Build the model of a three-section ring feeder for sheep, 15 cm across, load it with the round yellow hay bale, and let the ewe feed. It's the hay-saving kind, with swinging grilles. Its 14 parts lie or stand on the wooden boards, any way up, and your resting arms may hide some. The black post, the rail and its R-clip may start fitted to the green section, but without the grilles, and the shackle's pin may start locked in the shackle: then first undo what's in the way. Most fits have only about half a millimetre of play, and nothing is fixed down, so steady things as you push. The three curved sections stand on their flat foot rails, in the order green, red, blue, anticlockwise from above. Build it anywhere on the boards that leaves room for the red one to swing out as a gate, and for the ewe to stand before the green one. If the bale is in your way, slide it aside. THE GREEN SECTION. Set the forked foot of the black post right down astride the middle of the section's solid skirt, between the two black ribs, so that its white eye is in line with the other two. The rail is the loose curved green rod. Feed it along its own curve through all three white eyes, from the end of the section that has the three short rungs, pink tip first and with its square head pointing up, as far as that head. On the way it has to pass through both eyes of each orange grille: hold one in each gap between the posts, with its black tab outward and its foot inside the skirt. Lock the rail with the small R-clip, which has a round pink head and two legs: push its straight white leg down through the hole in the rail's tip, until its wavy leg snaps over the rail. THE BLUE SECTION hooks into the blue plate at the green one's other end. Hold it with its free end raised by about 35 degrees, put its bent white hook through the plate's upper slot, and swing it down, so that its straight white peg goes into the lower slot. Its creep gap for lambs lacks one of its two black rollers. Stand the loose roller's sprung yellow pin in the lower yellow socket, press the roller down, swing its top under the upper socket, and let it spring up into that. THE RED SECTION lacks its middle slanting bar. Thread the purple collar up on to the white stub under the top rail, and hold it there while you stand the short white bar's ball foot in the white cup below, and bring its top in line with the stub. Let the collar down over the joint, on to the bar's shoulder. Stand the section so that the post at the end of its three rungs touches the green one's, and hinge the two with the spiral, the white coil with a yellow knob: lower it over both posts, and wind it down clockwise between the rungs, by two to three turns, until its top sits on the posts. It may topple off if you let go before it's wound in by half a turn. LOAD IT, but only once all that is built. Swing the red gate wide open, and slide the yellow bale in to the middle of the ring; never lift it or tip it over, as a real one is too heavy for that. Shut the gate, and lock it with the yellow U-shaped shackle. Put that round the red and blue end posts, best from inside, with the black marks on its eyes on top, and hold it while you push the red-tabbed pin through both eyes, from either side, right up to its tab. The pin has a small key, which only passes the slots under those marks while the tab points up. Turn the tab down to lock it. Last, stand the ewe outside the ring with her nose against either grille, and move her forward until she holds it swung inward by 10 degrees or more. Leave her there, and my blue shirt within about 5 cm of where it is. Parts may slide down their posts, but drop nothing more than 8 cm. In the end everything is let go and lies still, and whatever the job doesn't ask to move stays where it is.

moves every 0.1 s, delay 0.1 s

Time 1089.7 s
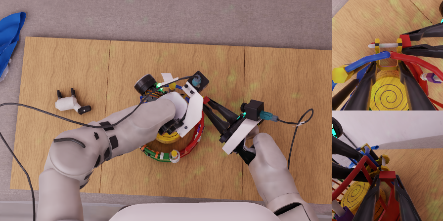C579 R520738302427505568559556559018e558712237 L513738301538585535568499427029e464683263

R501501501487500514490
R501500501493500508490
hold
hold
hold
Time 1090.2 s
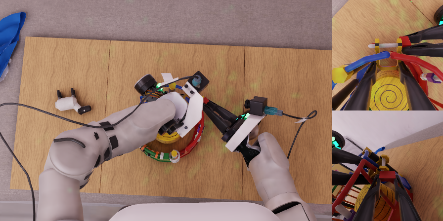C579 R520738302426504567549571550018e557712237 L513738301538585535568499427029e464683263

hold
R501500501500501500514
R501500501500501500508
R501500501500501500506
hold
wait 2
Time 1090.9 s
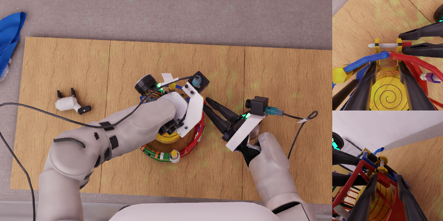C579 R520739302427504568550571550026e558712237 L513738301539585535568499427029e464683263

R503499496
R506498493
R509499492
R509498494
R509498496
R508498496e514497498
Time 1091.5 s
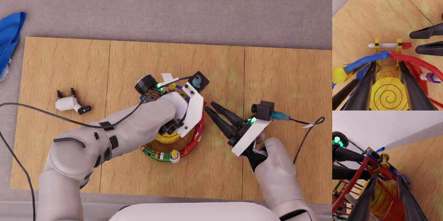C579 R524737299426503568549571550026e561712234 L513738301539585535568499427029e464683263

R507498496e514497499
R506498497
R505498497
R504499498
R504499498
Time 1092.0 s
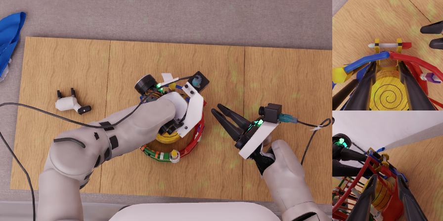C579 R527736298427503568549571550026e565711233 L513738301539585535568499427029e464683263

R504498498
R504498498
R504499499e509496502
R504499499e510496502
R503499499
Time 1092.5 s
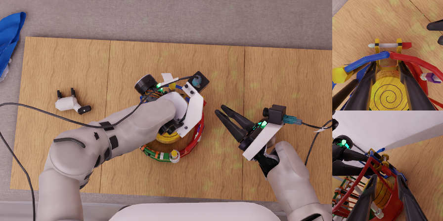C579 R528735297427503568549572549026e568711232 L513738301539585535568499427029e464683263

R503498498
R503499498
R503499498
R503499499
R504499499
